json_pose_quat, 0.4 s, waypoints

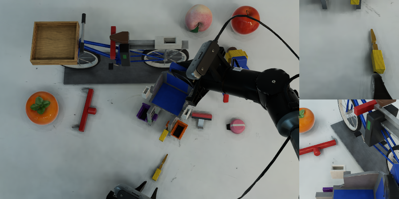R 442 -67 181, 40 75 -52, 88 -48 -1, 14. L 193 -4 39, 73 -38 -57, -46 -89 1, 23. Camera 96 -8 934, 34 1 -94, 2 -100 0
{"right": {"position": [0.442, -0.067, 0.181], "rotation": [0.253, -0.751, -0.444, -0.417], "gripper": 0.014}, "left": {"position": [0.193, -0.004, 0.039], "rotation": [0.111, 0.861, -0.206, 0.452], "gripper": 0.023}}

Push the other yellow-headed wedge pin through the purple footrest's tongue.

{"right": {"position": [0.451, -0.073, 0.176], "rotation": [0.241, -0.761, -0.431, -0.422], "gripper": 0.000}, "left": {"position": [0.194, -0.001, 0.039], "rotation": [0.108, 0.861, -0.200, 0.455], "gripper": 0.025}}
